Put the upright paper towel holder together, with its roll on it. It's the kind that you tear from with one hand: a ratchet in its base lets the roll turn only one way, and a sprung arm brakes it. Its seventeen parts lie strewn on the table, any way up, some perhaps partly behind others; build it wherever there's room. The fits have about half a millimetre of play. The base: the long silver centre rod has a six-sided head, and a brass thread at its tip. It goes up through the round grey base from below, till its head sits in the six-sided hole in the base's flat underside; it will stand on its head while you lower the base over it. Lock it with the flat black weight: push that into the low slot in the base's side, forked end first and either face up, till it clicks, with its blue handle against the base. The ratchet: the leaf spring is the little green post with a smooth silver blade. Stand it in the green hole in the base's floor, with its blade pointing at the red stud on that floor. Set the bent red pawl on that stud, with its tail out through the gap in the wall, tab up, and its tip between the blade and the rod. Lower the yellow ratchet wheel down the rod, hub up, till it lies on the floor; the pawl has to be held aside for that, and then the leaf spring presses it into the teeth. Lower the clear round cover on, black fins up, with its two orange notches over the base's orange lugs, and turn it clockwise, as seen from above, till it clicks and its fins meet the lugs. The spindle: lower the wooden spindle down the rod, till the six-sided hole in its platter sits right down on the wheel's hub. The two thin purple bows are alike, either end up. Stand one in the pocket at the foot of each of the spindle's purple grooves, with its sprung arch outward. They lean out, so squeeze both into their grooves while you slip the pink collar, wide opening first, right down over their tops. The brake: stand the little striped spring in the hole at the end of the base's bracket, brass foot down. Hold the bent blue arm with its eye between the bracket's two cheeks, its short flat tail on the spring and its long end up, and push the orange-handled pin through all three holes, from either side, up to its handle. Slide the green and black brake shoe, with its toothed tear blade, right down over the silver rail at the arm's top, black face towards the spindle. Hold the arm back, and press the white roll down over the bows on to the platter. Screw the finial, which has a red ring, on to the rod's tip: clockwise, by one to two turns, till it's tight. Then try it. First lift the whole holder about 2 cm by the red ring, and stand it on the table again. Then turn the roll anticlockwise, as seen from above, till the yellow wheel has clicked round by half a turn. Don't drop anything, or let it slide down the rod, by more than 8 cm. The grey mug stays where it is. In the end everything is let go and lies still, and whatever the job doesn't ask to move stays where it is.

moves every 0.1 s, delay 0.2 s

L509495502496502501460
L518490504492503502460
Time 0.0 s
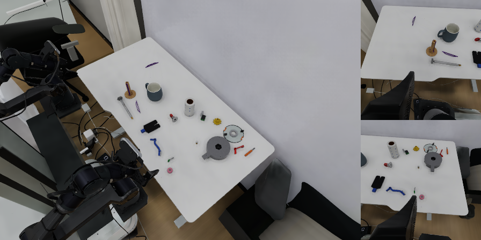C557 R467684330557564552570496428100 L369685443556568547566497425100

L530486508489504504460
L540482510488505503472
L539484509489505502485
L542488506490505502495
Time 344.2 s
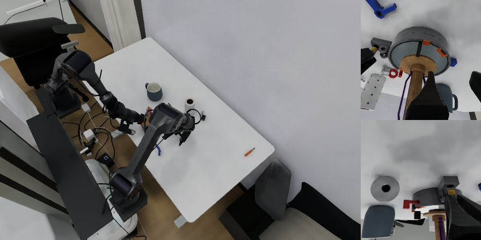C557 R472763408447579533449501414008 L440752419526588540407511536051

R501504501502500499493
R501504502
R501505501
R501506500
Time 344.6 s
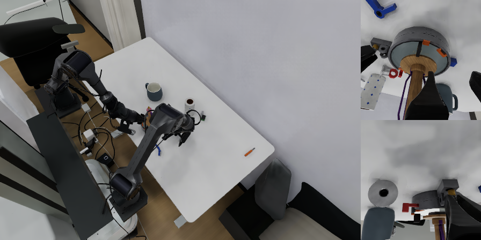C557 R472765409448578534448502415008 L440752419526588540407511536051

R501507499
R501506499
R501506499
R501506499
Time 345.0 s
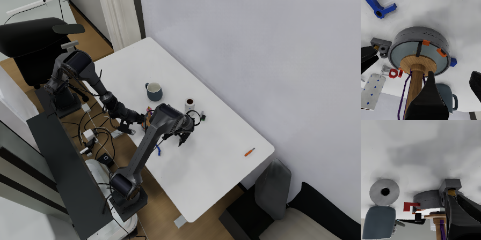C557 R472765409447578535448502415008 L440752419526588540407511536051

R502506498
R502505499
R501505499
R501505499
R502505499
R502503499
R502502499
R501501499
R502500498
R503500498
R504501497
R504501497
R503500498
R504500498
R503500498
R503500498
R503500498
R503501498
hold
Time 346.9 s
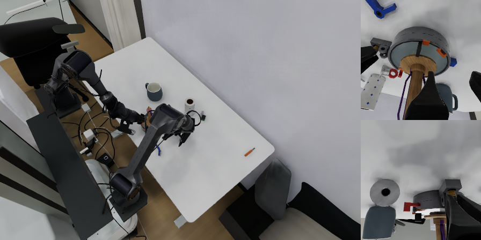C557 R473765409447578535448503415008 L440752419526588540407511536051

hold
hold
R500501500
R500502501
R499503501
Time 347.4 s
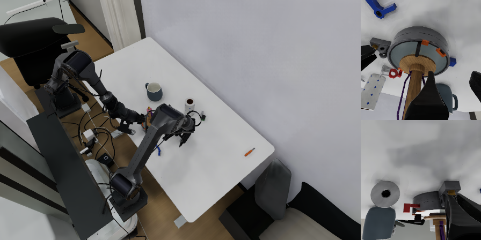C557 R473765408448578534448503415008 L440752419526588540407511536051

R499504501
R499502501
hold
R499500502
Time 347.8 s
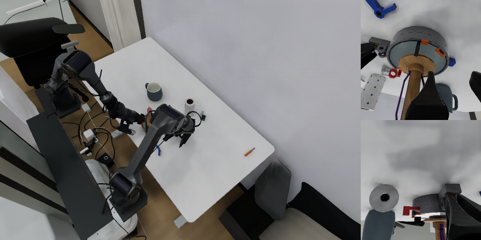C557 R473766408448579534448502415008 L440752419526588540407511536051

R499500502
R499500502
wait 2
R499500501500500501514
R499500501500500501510
R499500501500500501507
